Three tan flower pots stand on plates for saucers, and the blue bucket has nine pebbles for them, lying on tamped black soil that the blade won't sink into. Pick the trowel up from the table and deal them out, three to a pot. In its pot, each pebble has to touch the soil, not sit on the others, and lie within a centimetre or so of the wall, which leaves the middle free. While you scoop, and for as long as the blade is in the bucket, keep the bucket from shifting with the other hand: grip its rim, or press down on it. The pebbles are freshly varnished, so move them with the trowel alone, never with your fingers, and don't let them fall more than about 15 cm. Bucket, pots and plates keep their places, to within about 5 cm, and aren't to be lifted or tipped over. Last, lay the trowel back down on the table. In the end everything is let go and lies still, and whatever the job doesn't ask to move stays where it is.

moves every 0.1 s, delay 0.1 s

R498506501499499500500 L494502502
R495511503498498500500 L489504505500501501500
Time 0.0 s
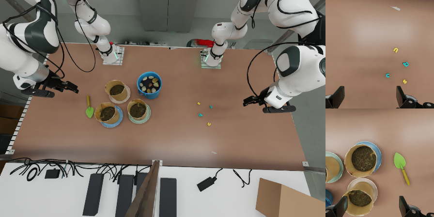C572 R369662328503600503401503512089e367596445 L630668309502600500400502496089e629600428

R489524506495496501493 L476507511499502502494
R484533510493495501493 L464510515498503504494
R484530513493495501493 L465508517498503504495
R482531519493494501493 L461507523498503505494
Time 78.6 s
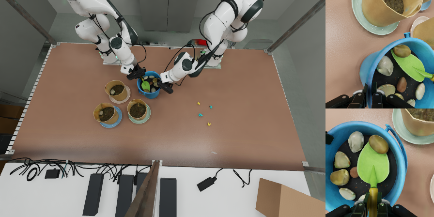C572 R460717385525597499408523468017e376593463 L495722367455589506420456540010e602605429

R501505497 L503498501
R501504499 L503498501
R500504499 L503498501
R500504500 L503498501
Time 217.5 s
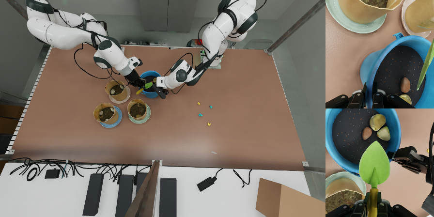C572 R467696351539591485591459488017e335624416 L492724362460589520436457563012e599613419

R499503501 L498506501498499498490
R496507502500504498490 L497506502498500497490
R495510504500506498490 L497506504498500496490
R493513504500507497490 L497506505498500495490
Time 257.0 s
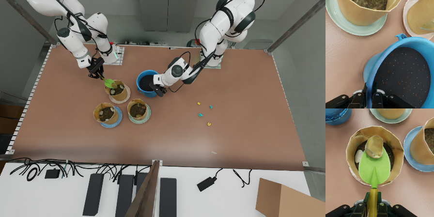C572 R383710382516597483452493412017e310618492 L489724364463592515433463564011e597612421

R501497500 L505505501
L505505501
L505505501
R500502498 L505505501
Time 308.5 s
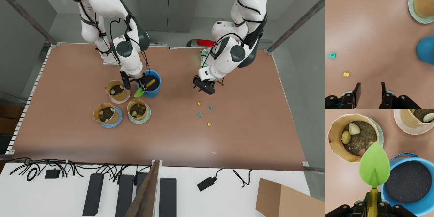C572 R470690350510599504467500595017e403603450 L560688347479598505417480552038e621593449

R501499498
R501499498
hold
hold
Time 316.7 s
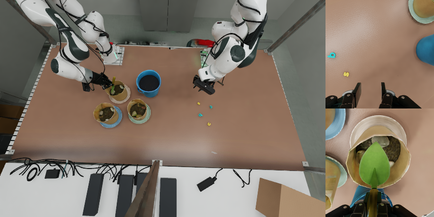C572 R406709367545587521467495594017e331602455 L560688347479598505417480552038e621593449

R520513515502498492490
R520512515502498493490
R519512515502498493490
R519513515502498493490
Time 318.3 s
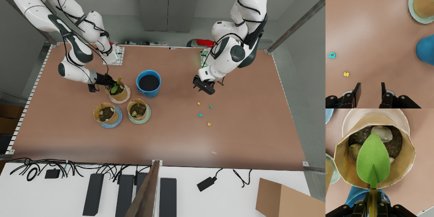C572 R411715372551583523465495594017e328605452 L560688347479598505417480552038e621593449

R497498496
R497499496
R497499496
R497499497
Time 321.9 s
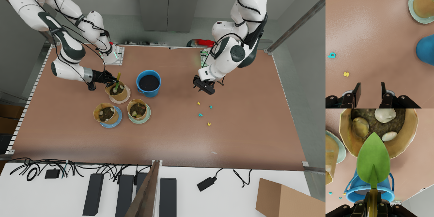C572 R418700371564573524470495595017e321609454 L560688347479598505417480552038e621593449

R526500471495515527490
R517507473495512523490
R517509468495513524490
R517508466495513523490
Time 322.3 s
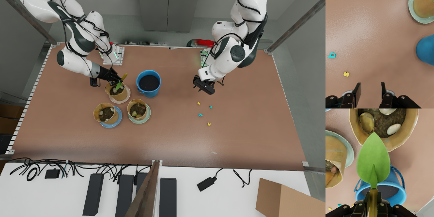C572 R427695366551584515481494598017e334601455 L560688347479598505417480552038e621593449

R515505467495512520490
R515504468495511519490
R512504469495510517490
R510504471496510515490
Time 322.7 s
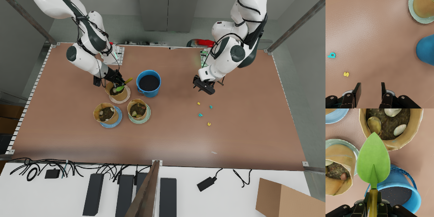C572 R433695360538592509491494599017e349596453 L560688347479598505417480552038e621593449

R508504473496509513490
R506503477497508512490
R503503481498507510490
R502502483498506509490
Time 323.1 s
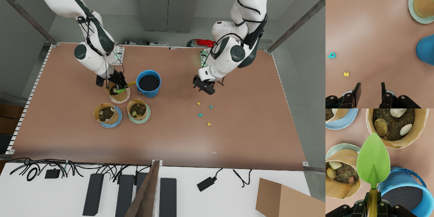C572 R437695355529596504497497600017e360595453 L560688347479598505417480552038e621593449

R501502484499506508490
R501502484499506507490
R502502484499506508490
R500502485499506507490
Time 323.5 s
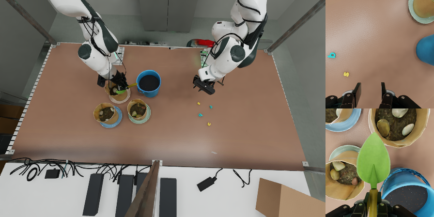C572 R438695353525597503499498600017e366594453 L560688347479598505417480552038e621593449

R499502487499505506490
R497502488499504505490
R496502490499504504490
R495502491499504504490
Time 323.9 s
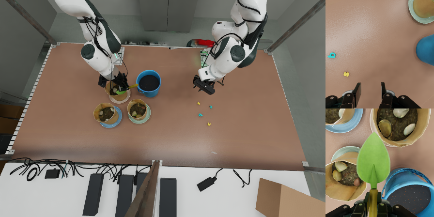C572 R440695352522597502501498600017e371594453 L560688347479598505417480552038e621593449

R495502492499504503490
R495502492499503503490
R496502494500502503490
R497501496
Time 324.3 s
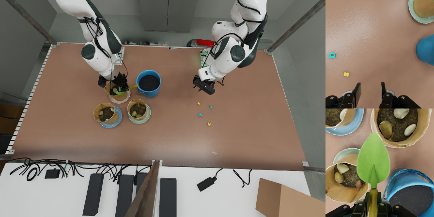C572 R439696350521598501503499600017e372594453 L560688347479598505417480552038e621593449

R499501498
hold
hold
hold
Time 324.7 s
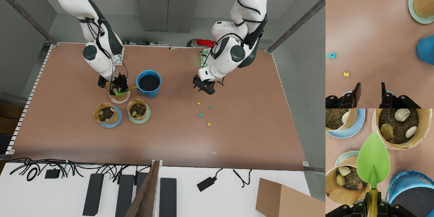C572 R438696349518598500504499600017e375595453 L560688347479598505417480552038e621593449

R500499502
hold
R501499502
R501499502
R501499502
R501499502
R501499502
R501499501
R501499502
R501499501
R501499501
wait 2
R498497504500499497490
R496496506501499495490
R490493513502499490490
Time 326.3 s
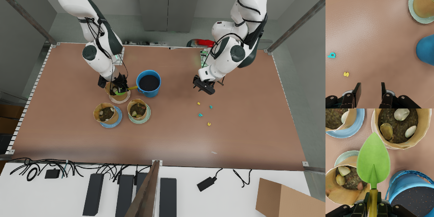C572 R438696349519598501505498600017e374595453 L560688347479598505417480552038e621593449

R484492519503498485490
R475490527504497480490
R470488532504497475490
R468486537503496472490
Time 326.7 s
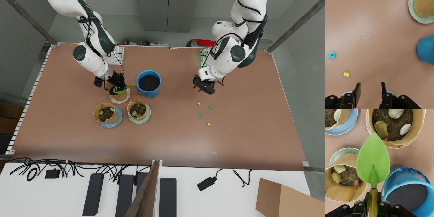C572 R434694353531595505504493600017e361595453 L560688347479598505417480552038e621593449

R469485540502496471490
R473488539500495472490
R476493537498496475490
R482505529496497479490
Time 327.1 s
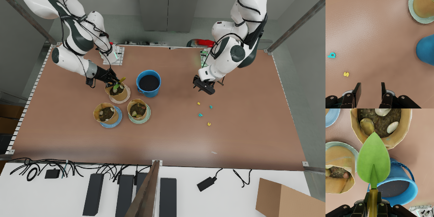C572 R424690362555583511499487599017e335600457 L560688347479598505417480552038e621593449

R486515522496498483490
R491523515496499488490
R494526510496499492490
R497524506496500494490
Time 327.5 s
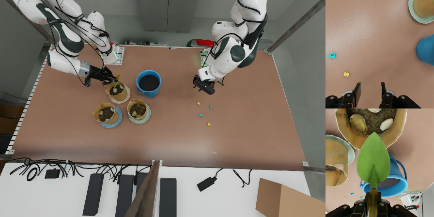C572 R418693368569572512495489599017e319609461 L560688347479598505417480552038e621593449

R501516504496500497490
R503513502496500498490
R503511502496500498490
R502511502496500498490
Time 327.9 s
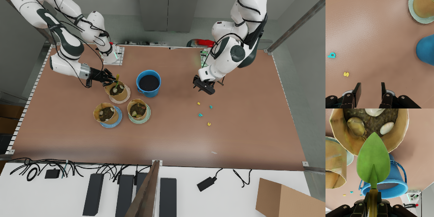C572 R417698369572569511494490599017e316611461 L560688347479598505417480552038e621593449

R502512502497500497490
R502510502497500497490
R502509502497500497490
R503509502497500497490
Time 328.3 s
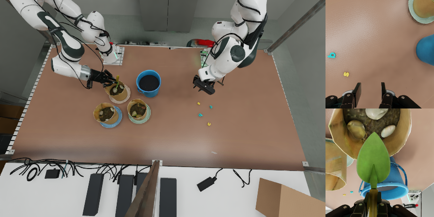C572 R416702369573567511494491599017e314612460 L560688347479598505417480552038e621593449

R504506503497500498490
R504504503497500499490
R505502502497501500490
R505502502497501500490
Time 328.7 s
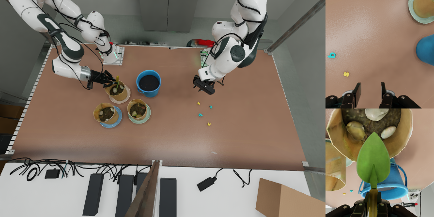C572 R416703369575566511493491599017e313614459 L560688347479598505417480552038e621593449

R505502502497501500490
R505502502497500500490
R504501503
R502500502
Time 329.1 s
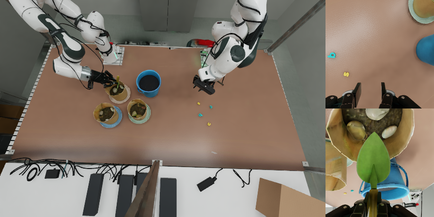C572 R416704369575566510494492599017e313614459 L560688347479598505417480552038e621593449

hold
hold
hold
hold
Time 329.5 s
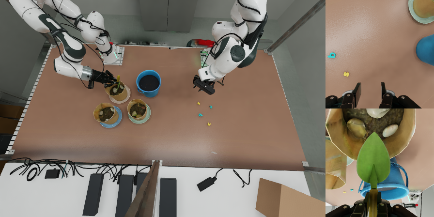C572 R417704369575566509493494600017e312615460 L560688347479598505417480552038e621593449

hold
hold
hold
hold
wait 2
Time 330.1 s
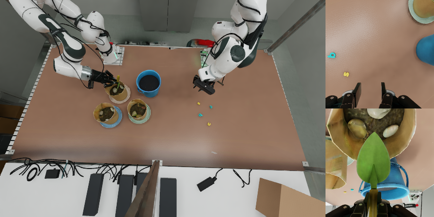C572 R417703369575566509493494600017e312615460 L560688347479598505417480552038e621593449

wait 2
R500503501
R500505501
R499512501
R499517500
R498517499
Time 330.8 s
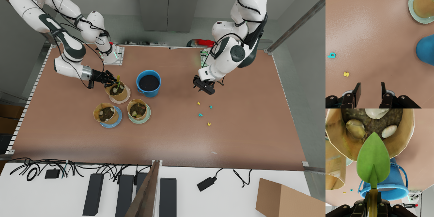C572 R417704370575566509493493600017e312615460 L560688347479598505417480552038e621593449

R499517497
R501516497
R502516496
R502514496
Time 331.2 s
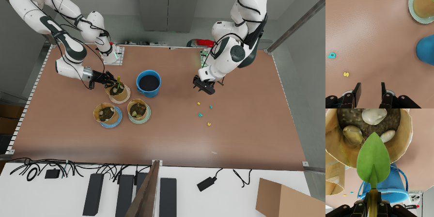C572 R416708370575566509495492600017e311615459 L560688347479598505417480552038e621593449

R501513496
R500513496
R500512496
R500512496
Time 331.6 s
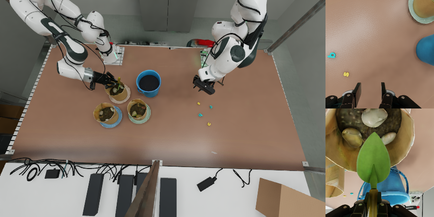C572 R416710370575566509495492600017e311616458 L560688347479598505417480552038e621593449

R500511497
R501509497
R501508497
R501507496
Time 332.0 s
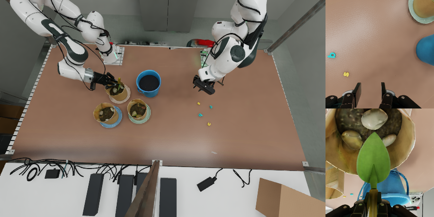C572 R416712370575566509495492600017e311616457 L560688347479598505417480552038e621593449

R501506496
R501506496
R501506496
R500506497
R500504497
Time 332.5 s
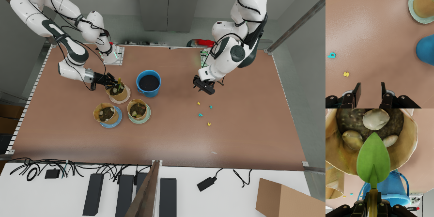C572 R416713370575566509494493600017e311616456 L560688347479598505417480552038e621593449

R499502497
R499500497
R498499498
R498499498
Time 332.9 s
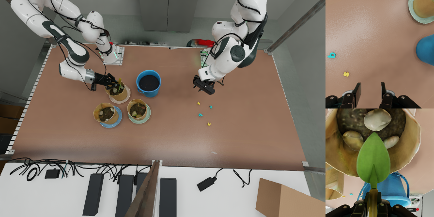C572 R416714370575565509493494600017e311617455 L560688347479598505417480552038e621593449

R498499498
hold
hold
hold
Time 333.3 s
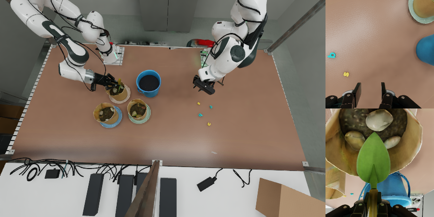C572 R416713369575566509494494600017e311617455 L560688347479598505417480552038e621593449

hold
hold
hold
hold
hold
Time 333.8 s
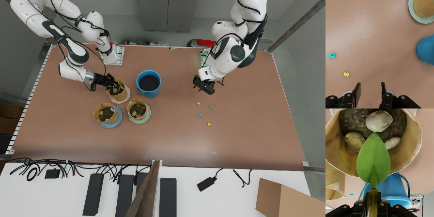C572 R416714369575566509494494600017e311616455 L560688347479598505417480552038e621593449

hold
hold
hold
hold
hold
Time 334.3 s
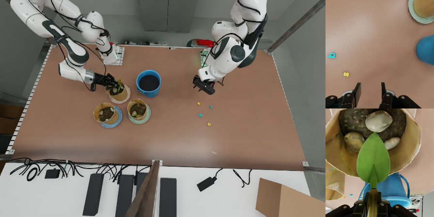C572 R416713369574566509493494600017e312616455 L560688347479598505417480552038e621593449

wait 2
R499500501
R498500501
R494500502
R491500502
R487500502
R485500503
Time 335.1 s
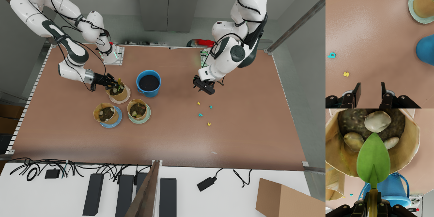C572 R415713370575566509494493600017e312616456 L560688347479598505417480552038e621593449

R484500503
R485500504
R485501504
R485501505
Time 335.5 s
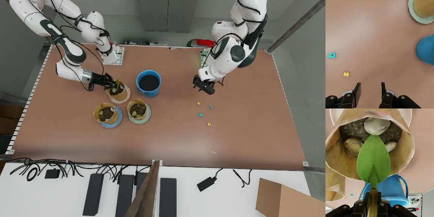C572 R411713370575566509494493600017e311616458 L560688347479598505417480552038e621593449

R485502505
R486502505
R488502505
R491502504
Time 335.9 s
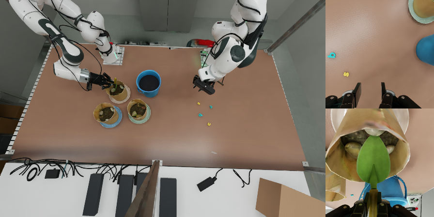C572 R408713371575565509494492600017e311616461 L560688347479598505417480552038e621593449

R494502504
R496502504
R496502504
R496503504
R498502503
R500502503
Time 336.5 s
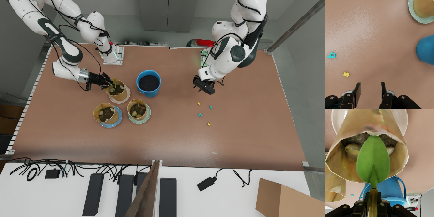C572 R407713371575565509494492600017e311616462 L560688347479598505417480552038e621593449

R507496502499500502490
R511492501
R515482500500500506490
R517474499501501509490
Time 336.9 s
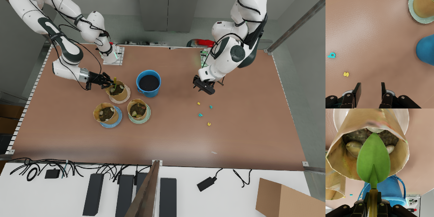C572 R409711371574566509493494600017e311615462 L560688347479598505417480552038e621593449

R518468498502502514490
R517466496503502518490
R517470492503503523490
R518474487502504526490
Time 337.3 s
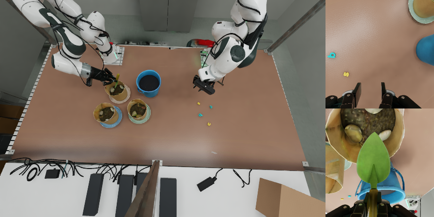C572 R416701372568573511493492599017e317610463 L560688347479598505417480552038e621593449

R516483472501506528490
R513489459500507529490
R506495459500506522490
R502497455499506519490
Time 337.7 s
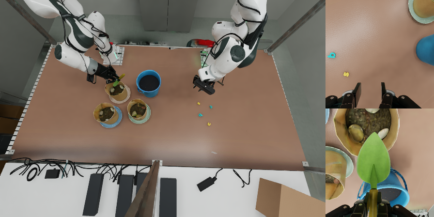C572 R422695369549587512498488599017e332601461 L560688347479598505417480552038e621593449

R500497456498506515490
R498495457498507512490
R498493460499507509490
R499492464499507507490
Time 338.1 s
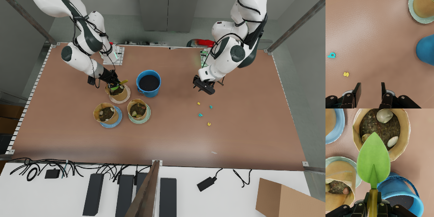C572 R423697360534594510503489599017e348596456 L560688347479598505417480552038e621593449

R500491469499506505490
R500491473499506504490
R500490475499505503490
R500490476499505502490
